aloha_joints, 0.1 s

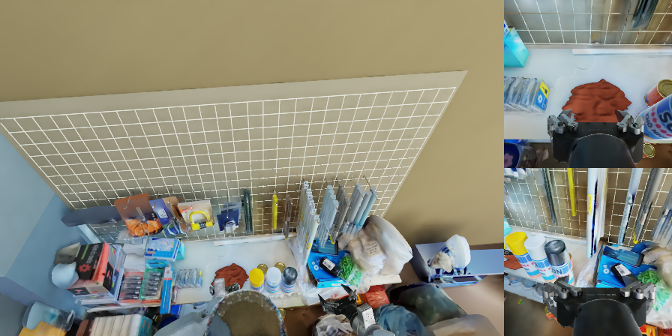R joints -110 77 72 137 17 -32 -39, 306 -323 198, 79 23 -56, 29 -96 1, 104. L joints 37 -50 33 -121 -85 19 -77, 415 105 68, 62 0 -78, 0 -100 0, 86. Camera -55 -17 1283, 70 -3 -71, -8 -100 -3
[0.643, -0.873, 0.579, -2.109, -1.480, 0.331, -1.342, 0.83, -1.920, 1.350, 1.252, 2.383, 0.299, -0.557, -0.687, 1.00]

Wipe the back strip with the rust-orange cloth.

[0.643, -0.872, 0.582, -2.037, -1.455, 0.320, -1.271, 0.83, -1.920, 1.350, 1.252, 2.383, 0.299, -0.557, -0.687, 1.00]
